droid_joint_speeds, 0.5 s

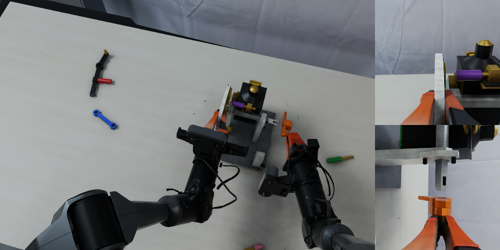R joints 10 113 -35 -10 -57 -81, 443 -189 122, 92 30 -25, 26 -2 96, 7. L joints -46 130 -71 -58 -62 29, 452 -13 138, 100 -5 -8, -5 -100 0, 8. Camera 68 -32 895, 41 10 -91, 25 -97 0

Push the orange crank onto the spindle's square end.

[0.00, 0.00, 0.00, 0.00, 0.00, 0.00, 1.00, 0.04, -0.12, -0.07, -0.20, 0.29, 0.26, 0.94]
